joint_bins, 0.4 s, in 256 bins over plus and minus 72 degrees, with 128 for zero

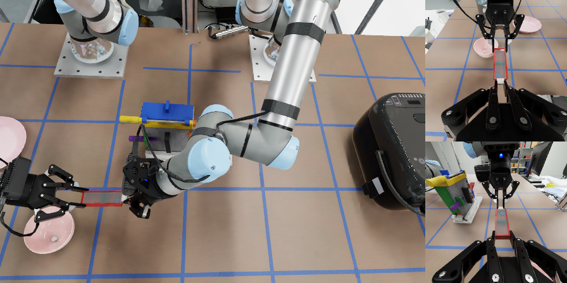R joints 68 -60 95 -95 -40 -127, 619 -261 128, -1 82 -57, 100 1 0, 37. L joints -108 -128 -84 -42 53 66, 619 -145 127, 0 -64 -77, -100 0 -1, 18. Camera 826 17 823, -47 7 -88, 2 100 7

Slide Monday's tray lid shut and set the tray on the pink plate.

128 128 128 128 128 128 0 128 128 128 128 128 128 94
